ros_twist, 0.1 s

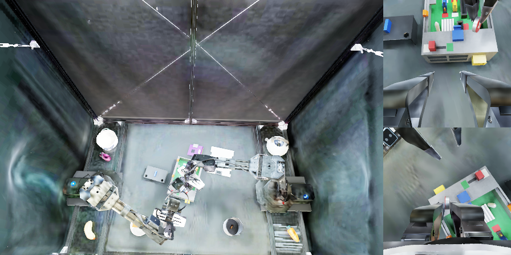R -9 8 112, -43 15 -89, 67 72 -20, 6. L -89 78 106, 66 -11 -74, -25 -96 -8, 34. Camera -227 6 1251, 45 -1 -89, 2 -100 2

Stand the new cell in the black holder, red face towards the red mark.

right_twist: {linear: {x: 0.061, y: 0.012, z: 0.003}, angular: {x: 0.17, y: -0.19, z: 0.53}}
right_gripper: {position: 0.000}
left_twist: {linear: {x: 0.054, y: 0.082, z: 0.002}, angular: {x: -0.09, y: 0.61, z: 0.04}}
left_gripper: {position: 0.034}
